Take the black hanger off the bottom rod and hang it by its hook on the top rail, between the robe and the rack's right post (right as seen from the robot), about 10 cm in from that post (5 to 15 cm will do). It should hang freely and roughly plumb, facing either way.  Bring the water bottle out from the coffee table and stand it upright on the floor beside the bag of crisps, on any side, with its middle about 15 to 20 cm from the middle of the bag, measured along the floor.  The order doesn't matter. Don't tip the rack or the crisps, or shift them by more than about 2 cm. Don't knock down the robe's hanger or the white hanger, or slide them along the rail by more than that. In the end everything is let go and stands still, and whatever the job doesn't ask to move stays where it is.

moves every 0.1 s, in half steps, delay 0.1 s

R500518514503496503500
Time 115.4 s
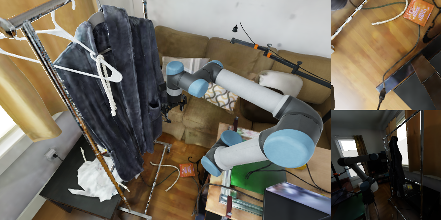C547 R509683408502600499587499549085

R498538528506492508500
R498572554512486514500
R498594568513482518500
R500608578515480520500
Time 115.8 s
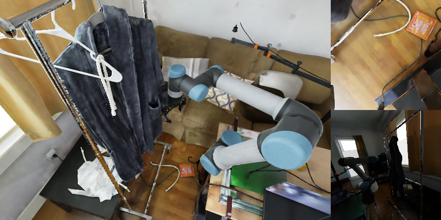C547 R509691415496600504584501554085

R500608575515480520500
R500584558513484515500
R501564542509488511500
R502532518503494506500
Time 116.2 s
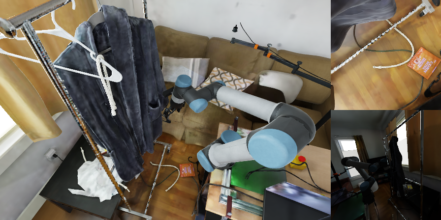C547 R508708428483598512577505563085

R503518506
R503506497
R503506497
R503506497
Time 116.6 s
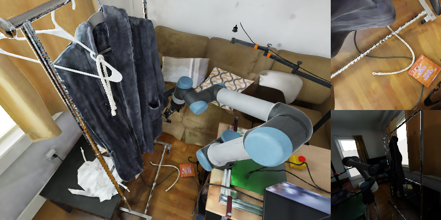C547 R508710429481597513576506565085

R503504497
R501504499
hold
hold
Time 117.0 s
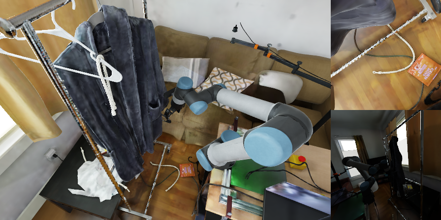C547 R509711429482597513576506565085

hold
hold
R500516511503498503460
R499534524506494506460
R499566547512488511460
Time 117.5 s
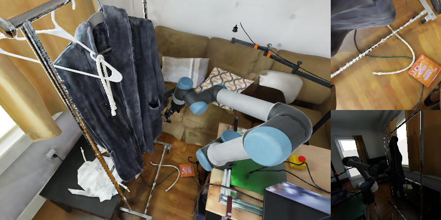C547 R509712430481597513576506565075

R498584562514482517475
R500602575517480519489
R502606579519478521500
R506610578519478521500
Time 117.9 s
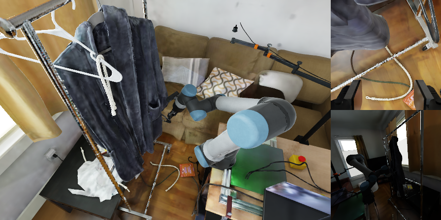C547 R508728441469593520567507574042

R507608576519476521500
R508606572519478521500
R511604569519478521500
R515600562520480522500
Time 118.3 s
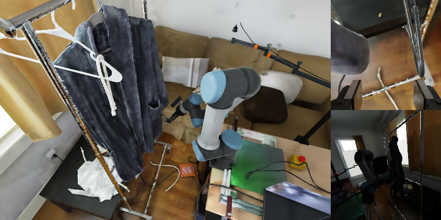C547 R509747455454585525555505583042

R517596558522480521500
R515578542519484518500
R512558531513488512500
R506528517507494507500
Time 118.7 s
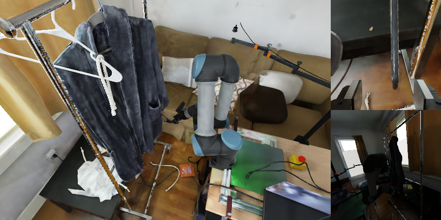C547 R512763464440575529545501589042

R503512508
hold
hold
hold
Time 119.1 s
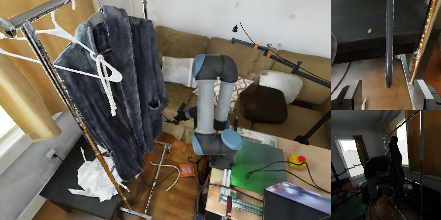C547 R513765466438573529543500590042

R486516509
R471530516
R455550523500502500500
R450556526
R454554522
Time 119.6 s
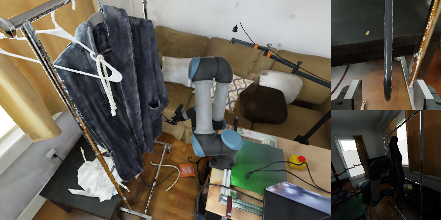C547 R507771469439573530544500590042

R461544518
R479524510500502500460
R490510504500500500460
R500500500500500500460
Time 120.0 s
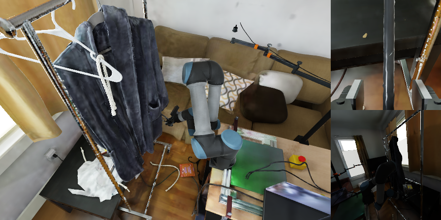C547 R501778471439573530544500590032

R499500499500500500475
R499500501500500500489
R500500500500500500493
R500500500500500500493
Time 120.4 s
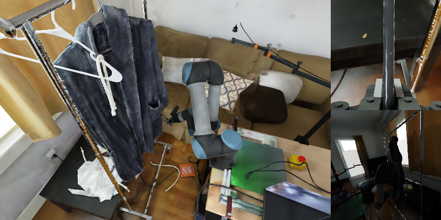C547 R501778471439573530544500590007

R500500500500500500493
hold
hold
hold
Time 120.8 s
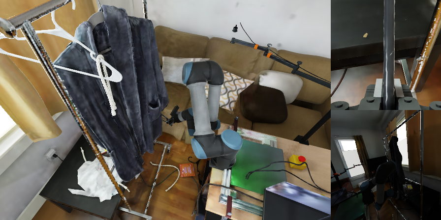C547 R501778471439573530544500590007

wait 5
R505486518500492500493
R509474534500484500493
R512460551501476499493
R514458552503474500493
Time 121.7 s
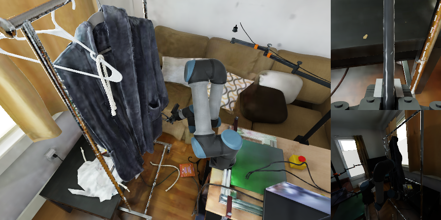C547 R502776475437573525538501592007

R511454558503474500493
R510454559501474501493
R486464558500476500493
R467476554500480500493
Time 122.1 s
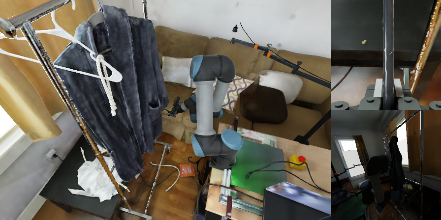C547 R504769485434573515523501597007

R447496546500486500493
R444508541501490501493
R457536525500492500493
R473554513
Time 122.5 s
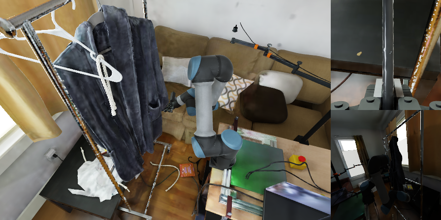C547 R496768493433573509514500599007

R499568501498496490493
R511568503498496482493
R548556496498492476493
R576546493498490479493
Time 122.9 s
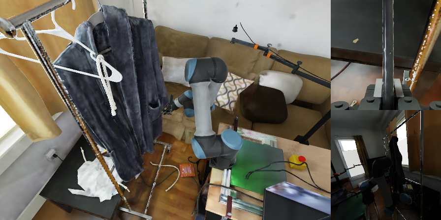C547 R496779494438578507511500599007

R609524485498488482493
R623510485498488484493
R630470483498488490493
R628444485499488496493
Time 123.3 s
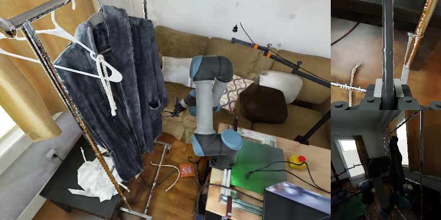C547 R515784492447584502504501600007

R614408488500490503493
R603394491501492504493
R589378491501494504493
R583374491501496504493
